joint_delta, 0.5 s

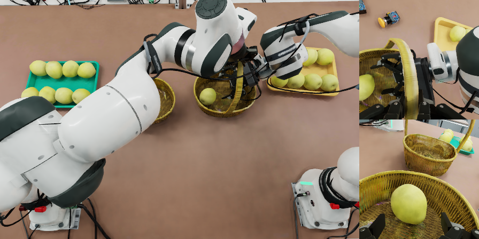R joints -21 35 46 -131 69 144 -161, 413 -146 70, -17 84 -51, 92 32 22, 88. L joints 82 -45 -128 -80 -49 132 -37, 406 -193 272, 19 -42 -89, -4 -91 42, 21. Camera -53 20 938, 35 1 -94, -1 -100 -1

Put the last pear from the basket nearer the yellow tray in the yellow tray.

R530594544526526611470501 L500500500500500500500479
